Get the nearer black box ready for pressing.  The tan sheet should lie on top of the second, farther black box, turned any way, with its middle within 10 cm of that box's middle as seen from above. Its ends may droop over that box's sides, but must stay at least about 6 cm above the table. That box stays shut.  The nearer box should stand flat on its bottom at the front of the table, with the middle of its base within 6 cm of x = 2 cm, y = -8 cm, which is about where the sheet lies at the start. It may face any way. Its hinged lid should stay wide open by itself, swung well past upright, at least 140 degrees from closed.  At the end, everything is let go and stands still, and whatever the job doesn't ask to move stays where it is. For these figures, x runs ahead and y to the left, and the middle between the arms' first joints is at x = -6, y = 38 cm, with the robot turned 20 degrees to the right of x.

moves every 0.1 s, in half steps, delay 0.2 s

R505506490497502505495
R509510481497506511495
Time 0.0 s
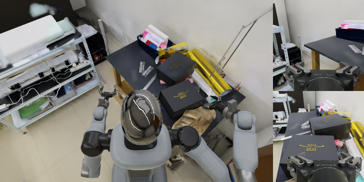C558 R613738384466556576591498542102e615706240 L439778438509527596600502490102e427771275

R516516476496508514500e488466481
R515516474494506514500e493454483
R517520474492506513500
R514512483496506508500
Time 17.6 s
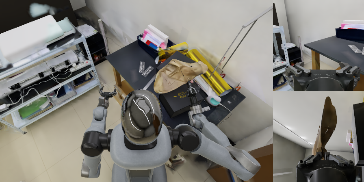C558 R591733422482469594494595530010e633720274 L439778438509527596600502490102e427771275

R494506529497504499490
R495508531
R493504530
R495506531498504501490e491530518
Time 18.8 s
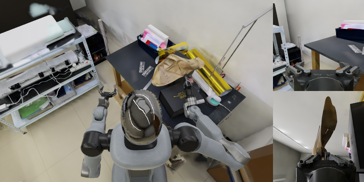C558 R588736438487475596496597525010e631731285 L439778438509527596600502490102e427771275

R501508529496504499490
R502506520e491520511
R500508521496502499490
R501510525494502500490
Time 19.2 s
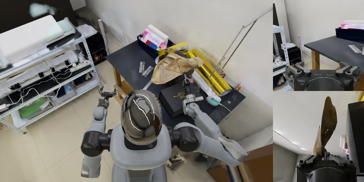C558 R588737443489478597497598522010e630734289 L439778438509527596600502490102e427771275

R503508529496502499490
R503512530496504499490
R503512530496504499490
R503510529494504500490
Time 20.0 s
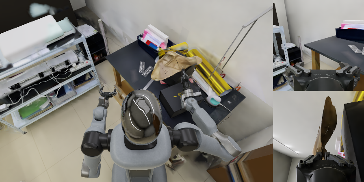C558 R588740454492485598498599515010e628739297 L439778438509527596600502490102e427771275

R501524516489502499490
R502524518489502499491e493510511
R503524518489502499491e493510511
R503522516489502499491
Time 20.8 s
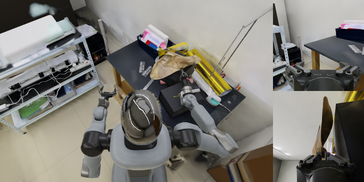C558 R588747461493497600500600503010e627741302 L439778438509527596600502490102e427771275

R502518499494502500491
R500516500494500500491
R500516500493500498491
R500514500493500498491
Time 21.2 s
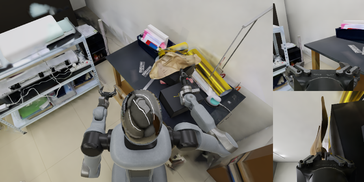C558 R588750461494502600499600498010e627741302 L439778438509527596600502490102e427771275

R500514500
R502514499494500500491
R502518499494500500491
R502514499494500500491
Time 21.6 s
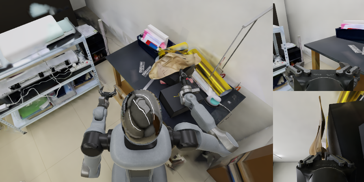C558 R588752461494505600500600495010e627740303 L439778438509527596600502490102e427771275

R501516497494500500491
R501516497
R499516498494500500491
R500520500492500500491
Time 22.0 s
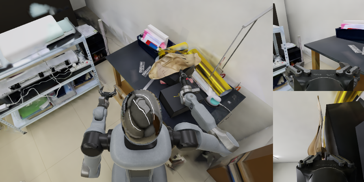C558 R588753461494507600500600492010e628740303 L439778438509527596600502490102e427771275

R502516499494500500491
R501512497
R501512497
R501510497
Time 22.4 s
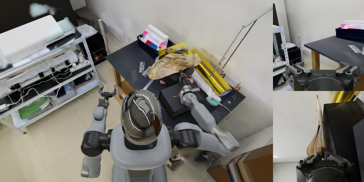C558 R588755461493510599500599490010e628740303 L439778438509527596600502490102e427771275

R501510497
R502510499
R501510497
R502508499
R502506499
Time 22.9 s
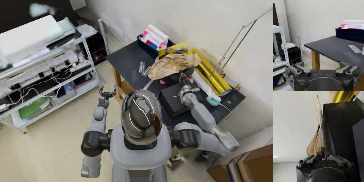C558 R588755461493511599500599489010e628739303 L439778438509527596600502490102e427771275

R502504499
hold
hold
R502500499499502498521 L512500498503506503500
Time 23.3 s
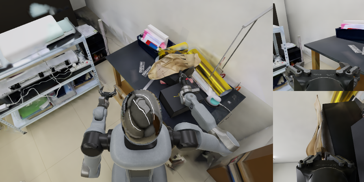C558 R588756461493511599500599489010e628739303 L439778438509527596600502490102e427771275

R500500500499502498521 L524502497505512509500
R496494501500500500517 L529508493506514511500e451484497
R496494501500498500505 L531506492505514509500e449484497
L522508495502510506500
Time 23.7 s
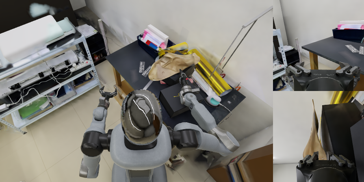C558 R588756461495512599501599488027e628739303 L442777438513525596599506485102e424770274

R500496500 L524506497502510506500
R500494500 L528504495505512509500
R500494500 L530502495507514510500
R500492500 L529506493506514511500
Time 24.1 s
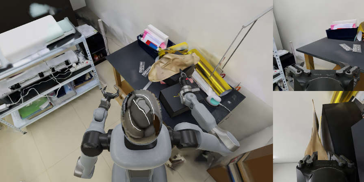C558 R588756461494512599501599488029e628739303 L448778437520522595596512477102e417767274

R500492500 L522508495502510508500
R500492487 L518506497501508504500
R501492477 L516502497503508503500
R499492471 L514500498504508505500
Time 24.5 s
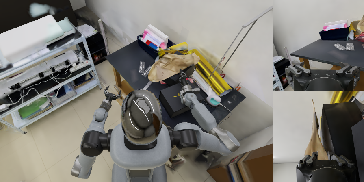C558 R588756460494512599501599488029e629738302 L453779436526521594594518470102e413766275

R499490471 L516502497502508506500
R501490468 L516502497504508505500
R501490468 L516502499504508505500
R499492471e501494470 L516506497502508506500
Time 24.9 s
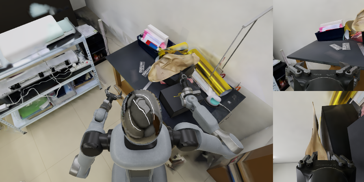C558 R589755455494512599501599488029e630735299 L455778435530520593591522466102e411765275

R499492471e499498469 L516502497504508505500
R498492480 L512502498503504503500
R503486484503500501509 L512502498501504504500
R510478484504500501509 L516500497502506506500
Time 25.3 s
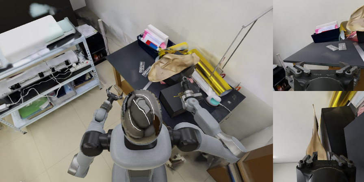C558 R589755449494513599501599487029e632733293 L458779435535519592589526461102e409765276

R513476481504500499507 L516500499504508505500
R512478479 L518500498504510505500
R513476481504498501500e497494471 L516504497504508505500
R511476482e492500469 L516502497504508505500
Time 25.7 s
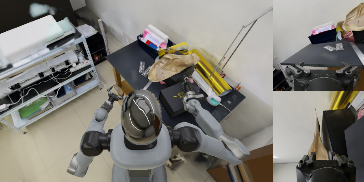C558 R592752446495511599500599489038e632730289 L462779434539518590586530458102e408764277

R515478481 L518504497502508506500
R511478482 L514502498502508506500
R514480483504500499509 L518502497504508505500
R515480483504500499509e490502469 L516502499504508505500
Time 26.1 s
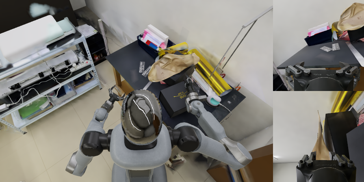C558 R595749442494510599500599490038e632728283 L465779433543518589582534454102e406764278

R517482482504498499506e487506466 L518502497504508505500
R519480481 L516502497504508505500
R521482481 L518504497502508506500
R519482481504498499500 L516502499502508506500
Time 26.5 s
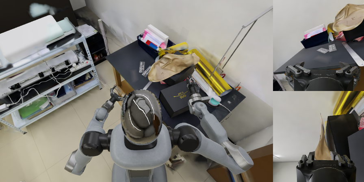C558 R599746438493508599501600492047e631727278 L468779433547517587578538450102e404763280

R517482482 L516500499504508505500
R520484483e485508471 L516502497504506505500
R520486485504498499511e483510472 L516504497504506505500
R522486485504496501511 L518502497504508505500
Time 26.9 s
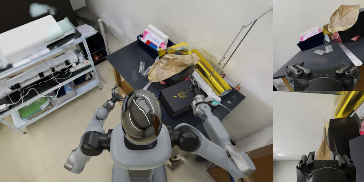C558 R603743435492507599501600493047e629726273 L471780433550517585574542447102e403763282

R529492485502498499508 L516502497502508506500
R531492484501498497500 L516502497502508506500
R529492485503496497500 L516502497504508505500
R531492484 L516502497504508505500
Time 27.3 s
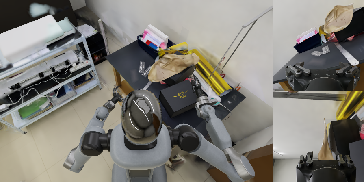C558 R607742432489506599502600494057e627726268 L475780432554517582570546444102e402762284

R531494484501498497500 L518504497504508505500
R527492485 L516502497504508505500
R529492487502498499511e487506485 L516504497502508506500
R527492485504496499511e487508485 L514502498502508506500
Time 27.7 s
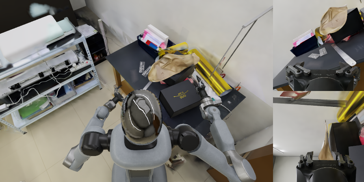C558 R612741429486505599503600495057e626725265 L478780431558517580565549442102e400762286

R531494486503496497508 L516502497504508505500
R531494486 L516502497504508505500
R531494486501498497500 L518504497504508505500
R529492485503496497500 L516502497504508505500
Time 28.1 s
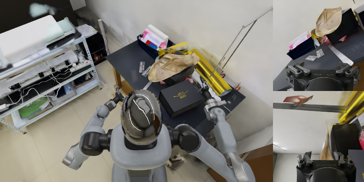C558 R617740426483504598504600497068e624725262 L481780431562518577560553440102e399762288

R531494484 L518504497502508506500
R529496485502498499500 L514502498504508505500
R527494485502496499511 L516502497504508505500
R531494486501496497511 L514504498502508506500
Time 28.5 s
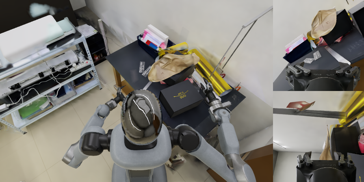C558 R621739423480503598505600498068e624724260 L485780430565518573554557438102e399762290

R531494486501498497509 L516502497504508505500
R529494487501498497500 L516502497504508505500
R529494485503496497500 L518504497502508506500
R531494484e512472498 L516502497504508507500
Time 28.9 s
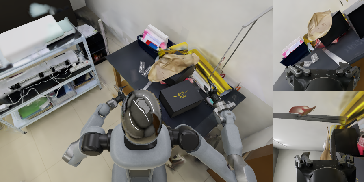C558 R626738420477502597506600499079e624722259 L488781429569519570549560436102e398761293

R531496484501498497500e516464499 L516502497504508505500
R523496486 L516504497502506506500
R527496487501496497511 L514502498504506505500
R527494487503494497511e514470506 L516502497504508505500
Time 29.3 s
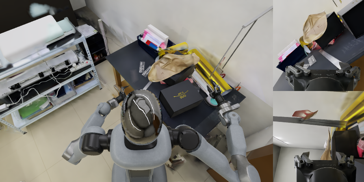C558 R632737417475501597507600500079e626718259 L491781429571520567543563435102e398761295

R531496486501496497508e519460507 L516502497502508506500
R527498485 L516502497504508505500
R527496485501496497500 L516502497504508505500
R527492485e516464510 L516504497502508506500
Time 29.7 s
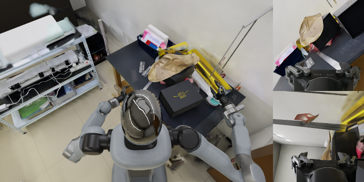C558 R637736414472501596508600502090e628712260 L494781428574521564537566435102e397761298

R529494487501496497500e521452512 L516502497504508505500
R524500488 L516502497504508505500
R517500493 L520506496504510507500
R506498498e511466509 L525502494505512509500
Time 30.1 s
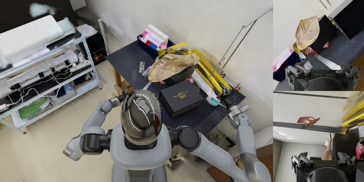C558 R641735411469500595509600503090e631706261 L498782428577522560531569434102e397761301

Re514458512 L529504493506514511500
R498504501 L530502495507516510500
L520502498504510507500
Re509476510 L520504498504510507500
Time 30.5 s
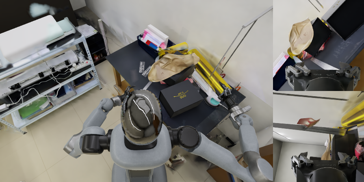C558 R642735410469500595509600503090e632701262 L503782426581525553520574435102e397761305

Re511466513 L527504494505512509500
R496504501 L530502495505514509500
L532502494505514509500
L520502498504510507500
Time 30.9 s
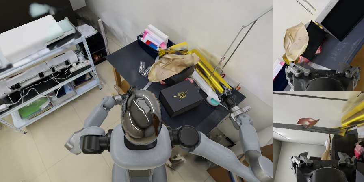C558 R642735410469500595509600503090e633698263 L508782425583528548510576436102e398761310

Re511470513 L522502495504510505500
Re511470515 L525506494505512509500
R496502501 L532504494507514508500
L530502495507514508500
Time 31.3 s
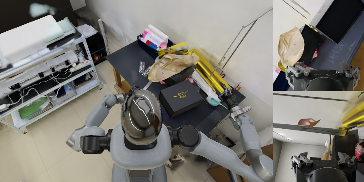C558 R642735411469500595510599503090e634696264 L513783424585532542501579438102e399761315

L520504498502510508500
L520502498504510507500
L526502496505512509500
L531504492505514509500
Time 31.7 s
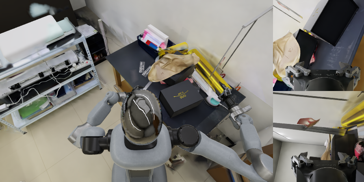C558 R642735411469500595509600503090e634695264 L517783424587534537493581441102e401760320

L530500495507516508500
L520504498504510507500
L519504500504510507500
L526506496505514509500
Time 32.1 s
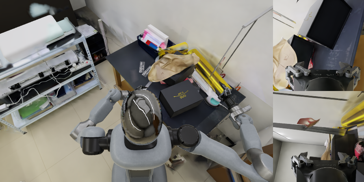C558 R642735411469500595509600503090e634694265 L523783423588538529482582446102e404760327

L529502497507514510500
L529502497507514510500
L529504497506514511500
L530504501506514511500
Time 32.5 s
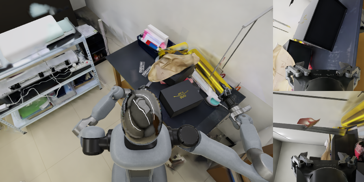C558 R642735411469500595509600503090e635694265 L529784421587543523471583452102e407759333

L530504501505514509500
L529504499505514509500
L517504501504510507500
L518502503504506505500
